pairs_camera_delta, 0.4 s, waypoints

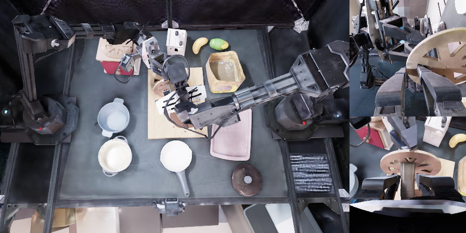R -6 -85 757, -27 -43 86, 94 -33 12, 24. L -18 -134 754, 54 80 -27, 0 32 95, 16. Camera 874, -1 -32 -95

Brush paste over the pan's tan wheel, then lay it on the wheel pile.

R: position x=+10 y=-3 z=+3 rotation rx=+0.0 ry=+0.1 rz=-0.4 grip=-24 | L: position x=+1 y=+1 z=-1 rotation rx=-0.1 ry=+0.2 rz=+0.1 grip=-16
